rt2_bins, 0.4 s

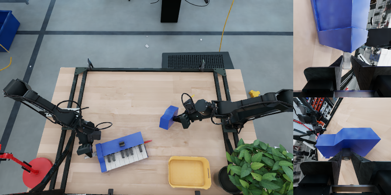R 1 -144 105, 0 82 -57, 61 -45 -65, 22. L -180 308 50, -73 -24 -63, -60 -20 77, 20. Camera -293 -2 1013, 42 2 -91, 1 -100 -2

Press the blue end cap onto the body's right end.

0 118 135 123 131 104 155 221 128 128 128 128 128 128 233
